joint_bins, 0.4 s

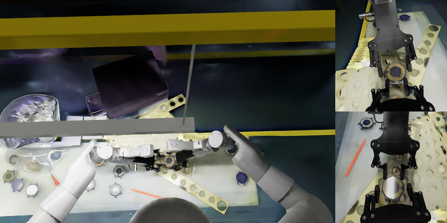R joints 32 39 -54 -97 11 25 59, 345 -13 73, -6 69 -72, 100 8 -1, 57. L joints -22 41 46 -91 -18 8 -56, 345 30 69, -1 -84 -54, -100 2 -1, 29. Camera 79 12 1181, 40 -2 -92, -5 -100 0

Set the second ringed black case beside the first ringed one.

127 137 131 129 131 120 132 206 130 136 125 129 124 121 124 78
